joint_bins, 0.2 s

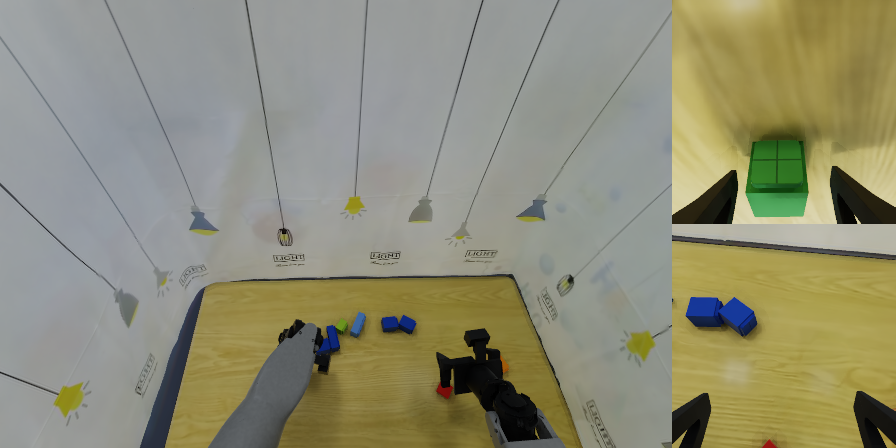R joints 28 -9 1 108 -4 -30 6, 424 -233 135, 75 11 -65, 14 -99 -1, 89. L joints 0 11 -24 -82 -97 15 82, 439 194 28, 5 33 -94, -98 18 1, 56. Torso joints -103. Base. Camera 157 60 931, 64 -1 -77, 0 -100 1

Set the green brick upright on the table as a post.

128 128 128 128 128 128 128 252 128 127 128 132 129 128 125 163 128 128 128 128
